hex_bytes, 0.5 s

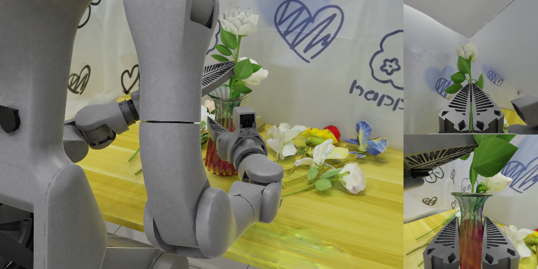R 58 602 1184, -18 9 98, 98 0 18, 74. L 69 445 1140, 91 -31 27, 34 21 -92, 0. Camera 744, 0 48 88, 100 0 0

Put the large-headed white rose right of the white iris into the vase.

8008008008008008006CD69283478D7F77F0828FFF
